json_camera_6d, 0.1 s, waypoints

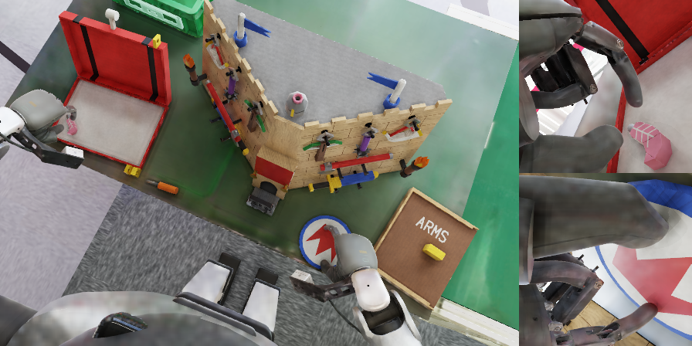R 161 188 940, -1 34 94, 7 -94 34, 72, tips 96 76 120, 82 190 113, 44 105 59, 26 112 67, 5 111 69. L -482 -124 986, -19 6 98, -68 71 -18, 25, tips 47 -104 136, 37 -154 130, 12 -108 69, -7 -113 76, -29 -111 74. Camera 974, 0 -24 -97
{"right": {"position": [0.161, 0.188, 0.940], "rotation": [-0.998, -0.067, 0.010, 0.067, -0.940, 0.335], "gripper": 0.072, "thumb": [0.096, 0.076, 0.120], "index": [0.082, 0.190, 0.113], "middle": [0.044, 0.105, 0.059], "ring": [0.026, 0.112, 0.067], "little": [0.005, 0.111, 0.069]}, "left": {"position": [-0.482, -0.124, 0.986], "rotation": [0.709, 0.699, 0.090, -0.680, 0.712, -0.177], "gripper": 0.025, "thumb": [0.047, -0.104, 0.136], "index": [0.037, -0.154, 0.130], "middle": [0.012, -0.108, 0.069], "ring": [-0.007, -0.113, 0.076], "little": [-0.029, -0.111, 0.074]}}

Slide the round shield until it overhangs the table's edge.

{"right": {"position": [0.164, 0.193, 0.943], "rotation": [-1.000, -0.001, 0.019, 0.008, -0.939, 0.343], "gripper": 0.076, "thumb": [0.096, 0.077, 0.120], "index": [0.082, 0.189, 0.114], "middle": [0.044, 0.105, 0.059], "ring": [0.026, 0.112, 0.067], "little": [0.005, 0.111, 0.069]}, "left": {"position": [-0.483, -0.123, 0.986], "rotation": [0.709, 0.699, 0.090, -0.679, 0.712, -0.178], "gripper": 0.029, "thumb": [0.046, -0.105, 0.136], "index": [0.037, -0.153, 0.130], "middle": [0.012, -0.108, 0.069], "ring": [-0.007, -0.113, 0.076], "little": [-0.029, -0.111, 0.074]}}
